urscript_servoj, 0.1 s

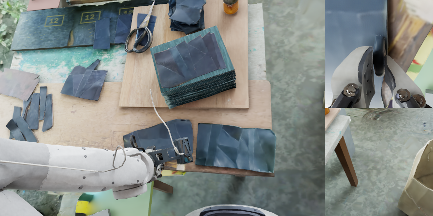R joints -78 -57 120 -131 -34 -8 77, 456 -336 292, 93 27 -24, 28 -96 1, 126. L joints 136 53 -102 -139 13 16 -26, 293 234 17, 30 -6 -95, -93 -26 -27, 8. Camera 149 1 867, 33 26 -91, 8 -97 -25
servoj([-1.3689, -0.9980, 2.0875, -2.2882, -0.5951, -0.1379, 1.3524]) # right
rq_move(0) # right
servoj([2.3789, 0.9267, -1.7835, -2.4221, 0.2260, 0.2755, -0.4460]) # left
rq_move(238) # left

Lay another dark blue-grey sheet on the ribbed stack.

servoj([2.3221, 0.9151, -1.7750, -2.4394, 0.2101, 0.2418, -0.4584]) # left
rq_move(255) # left
